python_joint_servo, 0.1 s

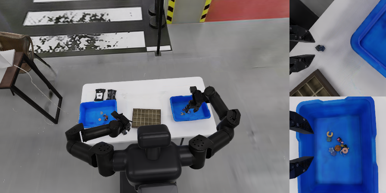R joints -60 -59 62 -73 -131 76 -55, 425 -374 119, 0 0 -100, 0 -100 0, 57. L joints -52 55 -88 -124 146 -24 76, 309 168 53, 0 1 -100, 67 -74 -1, 30. Camera -160 44 1437, 50 -3 -87, -7 -100 0
right.servo_j([-1.055, -1.022, 1.089, -1.276, -2.286, 1.334, -0.964])
right.gripper.move(0.057)
left.servo_j([-0.912, 0.956, -1.535, -2.164, 2.550, -0.427, 1.333])
left.gripper.move(0.030)

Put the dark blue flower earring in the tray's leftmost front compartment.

right.gripper.move(0.056)
left.servo_j([-0.913, 0.957, -1.538, -2.159, 2.552, -0.423, 1.326])
